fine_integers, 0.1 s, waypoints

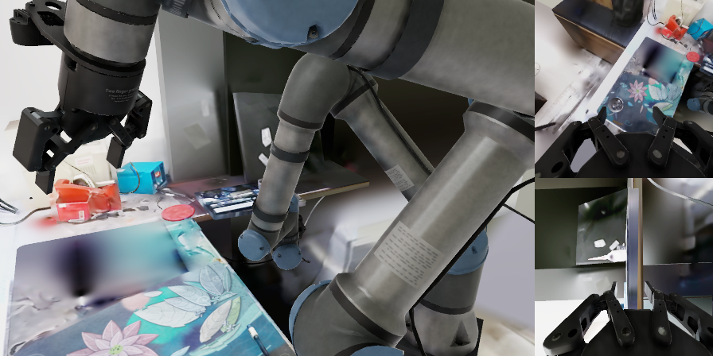R 606 -492 5, 72 -69 0, 2 2 -100, 56. L 376 265 420, 47 0 -88, 1 -100 0, 88. Camera -49 529 596, 49 -79 -37, -85 -52 0
60647,-49212,513,-7197,17518,-17300,5649,37552,26454,42006,-30443,-100,-7682,8755

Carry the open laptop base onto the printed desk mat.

61961,-50512,426,-7270,17561,-17317,4396,37553,26454,42009,-30443,-100,-7683,8757
